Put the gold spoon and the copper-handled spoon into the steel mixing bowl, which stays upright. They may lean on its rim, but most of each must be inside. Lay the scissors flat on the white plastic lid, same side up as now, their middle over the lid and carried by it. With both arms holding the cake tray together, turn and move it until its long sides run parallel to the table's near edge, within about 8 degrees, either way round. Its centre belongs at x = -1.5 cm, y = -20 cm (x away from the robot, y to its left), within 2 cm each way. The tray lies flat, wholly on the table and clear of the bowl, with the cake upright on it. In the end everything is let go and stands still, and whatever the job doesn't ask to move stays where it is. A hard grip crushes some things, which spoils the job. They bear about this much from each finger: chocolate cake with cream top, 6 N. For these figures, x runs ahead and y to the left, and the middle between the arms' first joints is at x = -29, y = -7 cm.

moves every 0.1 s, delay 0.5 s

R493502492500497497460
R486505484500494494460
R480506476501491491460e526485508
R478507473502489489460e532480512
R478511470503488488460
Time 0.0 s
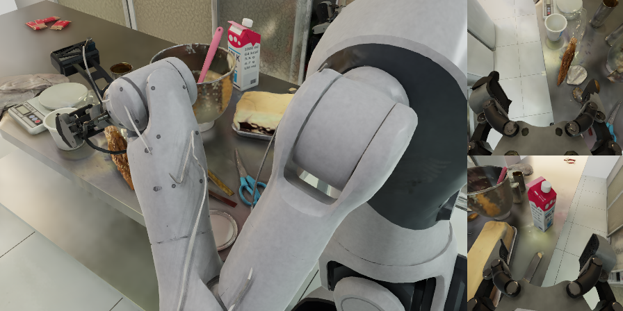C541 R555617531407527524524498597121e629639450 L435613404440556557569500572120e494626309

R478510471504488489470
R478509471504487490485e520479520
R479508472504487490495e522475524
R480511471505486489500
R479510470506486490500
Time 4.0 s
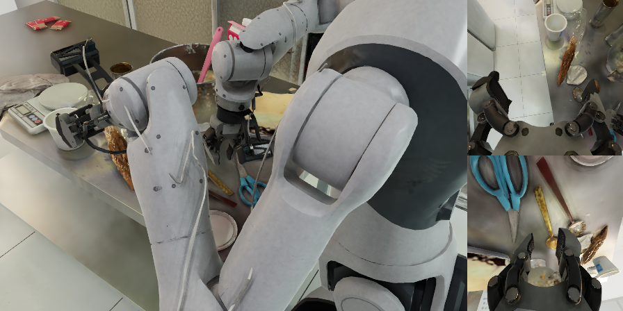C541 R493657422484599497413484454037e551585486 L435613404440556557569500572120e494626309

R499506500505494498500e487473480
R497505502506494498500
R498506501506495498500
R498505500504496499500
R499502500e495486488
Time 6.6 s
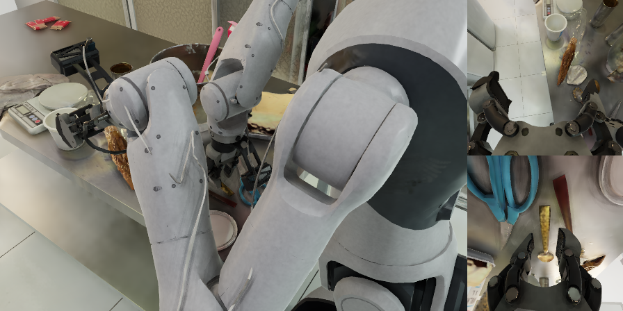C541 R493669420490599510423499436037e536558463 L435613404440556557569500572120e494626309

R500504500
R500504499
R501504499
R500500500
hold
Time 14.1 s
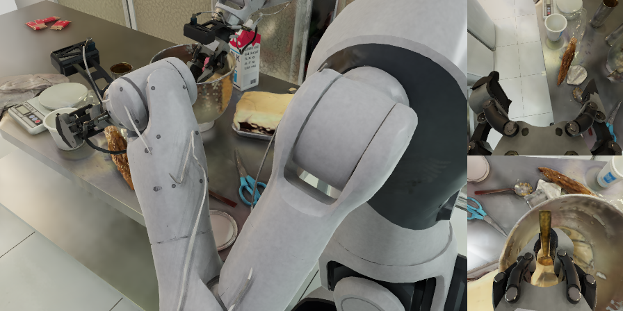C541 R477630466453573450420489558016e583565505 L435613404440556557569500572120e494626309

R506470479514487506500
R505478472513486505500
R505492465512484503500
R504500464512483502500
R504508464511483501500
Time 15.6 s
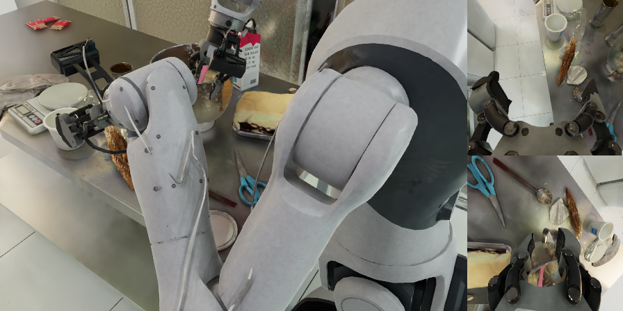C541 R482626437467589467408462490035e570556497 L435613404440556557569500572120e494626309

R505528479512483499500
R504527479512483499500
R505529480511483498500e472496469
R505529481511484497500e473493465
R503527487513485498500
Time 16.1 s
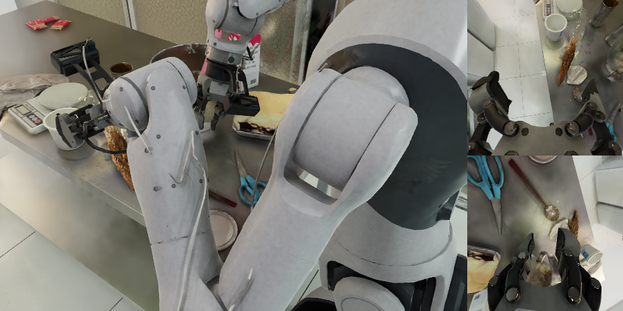C541 R485639424475594475415467458035e557556489 L435613404440556557569500572120e494626309

R502517492509490499500
R503516494507492498500
R501517497508491498500e487489470
R502517495508491497500e486485465
R500509500507494499500
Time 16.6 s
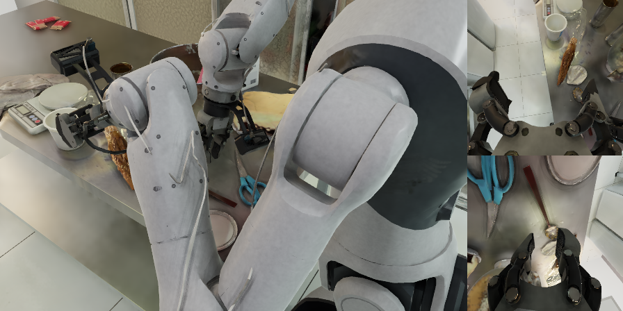C541 R486652415482598488431479431035e545554476 L435613404440556557569500572120e494626309

R499508501505496500500
R500509501505496499500e494492479
R501509501505496498500e494491475
R499506502506496499500
R499506502505497500500
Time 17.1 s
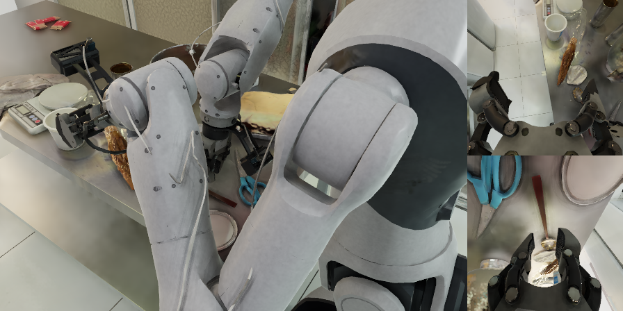C541 R487659412486599497441489420035e538551463 L435613404440556557569500572120e494626309

R500507501504497499500
R500507502504496499500
R500505501503498499500e498498489
R501502501e499497492
R500500502
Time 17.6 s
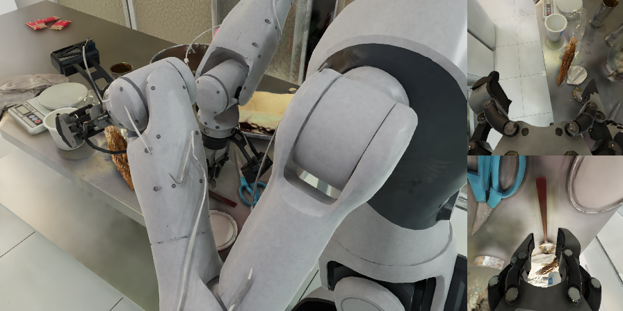C541 R487663412487599503446496416035e536550455 L435613404440556557569500572120e494626309

R499499503
R500500502
R500500502
hold
hold
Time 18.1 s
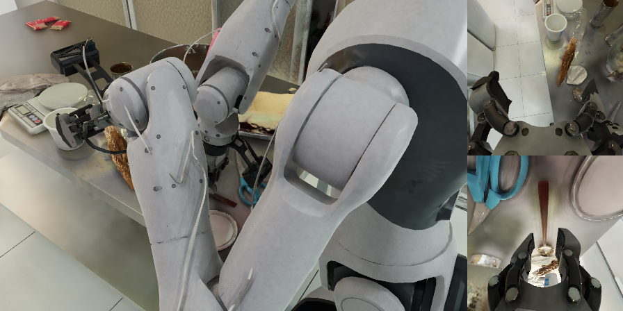C541 R487665411488599506449499414035e535550452 L435613404440556557569500572120e494626309

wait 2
R500503501
R499505501
R500507500
R500507499
R501508499
R500507499
R501507499
R500508499
R500507499
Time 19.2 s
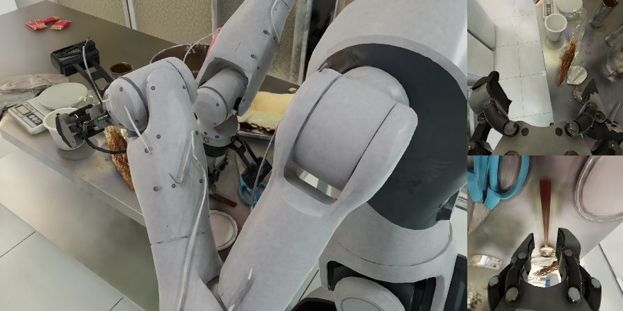C541 R487667412488599507449500414035e534551451 L435613404440556557569500572120e494626309

R500505499
R500504499
R501504500
R501505500
R501505499
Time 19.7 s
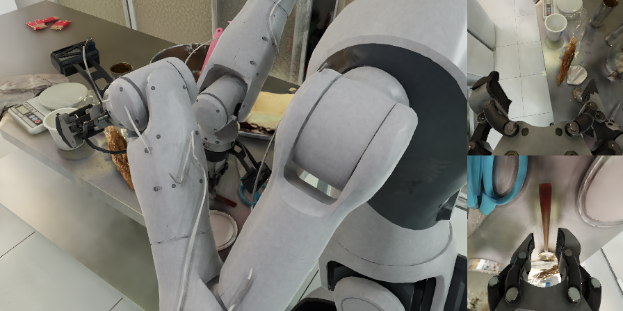C541 R487670412488599507449500414035e534553451 L435613404440556557569500572120e494626309

R500505499
R500504499
R500500500
R500500500
R500499500
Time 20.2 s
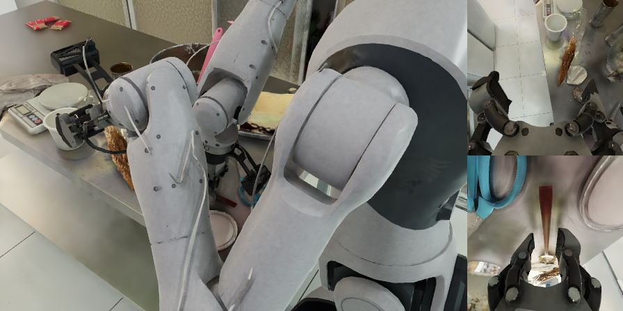C541 R487672413488599507449500414035e533554451 L435613404440556557569500572120e494626309

hold
hold
hold
hold
R501500499500500500464
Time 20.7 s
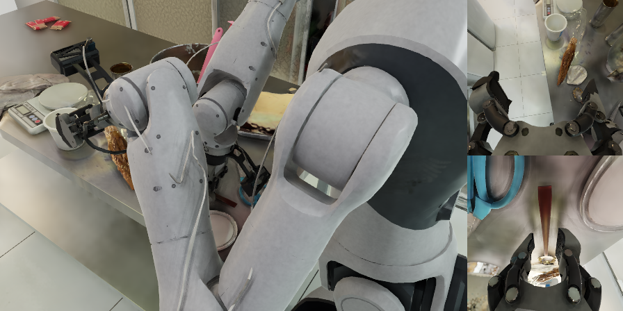C541 R487672413488599507449500414036e533555451 L435613404440556557569500572120e494626309

R501500499500500500464
R501500499500500500476
R500500500500500500491
R500500500500500500491
R500500500500500500491
R499489500498501501491
R498477501497502502491
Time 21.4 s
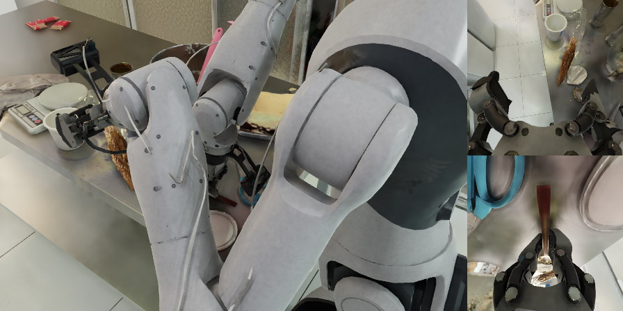C541 R487671413488599507449500414009e534554452 L435613404440556557569500572120e494626309

R492460504492506506491
R488451506488508509491
R484445512486510510491
R482444514487511510491
R480445517488512510491
R479446517488511510491
R479447522489512509491
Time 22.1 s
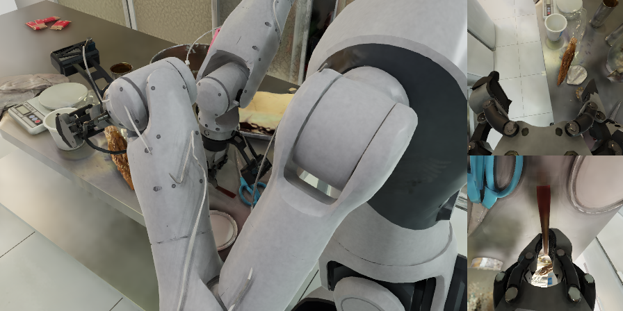C541 R485658413482598497444487418009e539547458 L435613404440556557569500572120e494626309

R480448524489513508491
R481451529489514507491
R482454532489515506491
R484462535489516504491
R486469536489516502491e520504519
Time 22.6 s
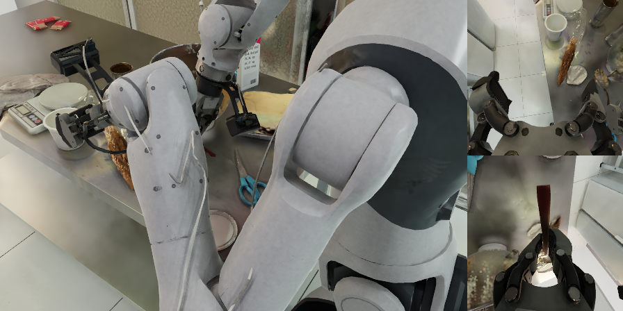C541 R476632420465592482433462436009e553537474 L435613404440556557569500572120e494626309

R491483529492512500491e514505514
R494492519495507500491
R498498512496504500491
R498499510497504500491
R498499509497504500491
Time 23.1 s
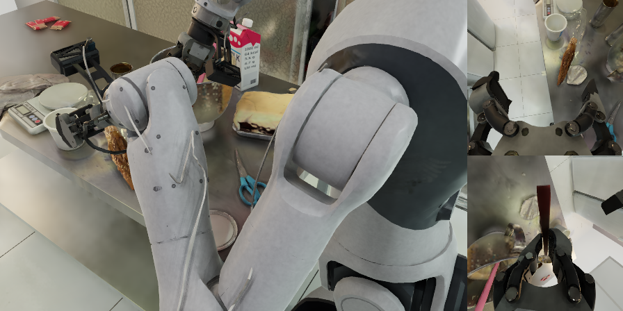C541 R469612435453585476423447463009e565534483 L435613404440556557569500572120e494626309

R498499508497503500491
R498499509497503499491e502496498
R498499508498503499491e502495497
R497498506
R498499503
